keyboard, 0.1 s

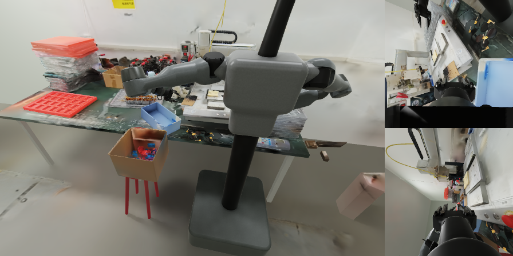R 207 547 1090, -81 0 58, 5 100 7, 37. L -99 623 1160, 60 59 54, -43 81 -41, 43. Camera 828, 0 61 79, 100 0 0

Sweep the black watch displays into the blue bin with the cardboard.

R> a3 k1 x1 L> a1 f1 i1 z2
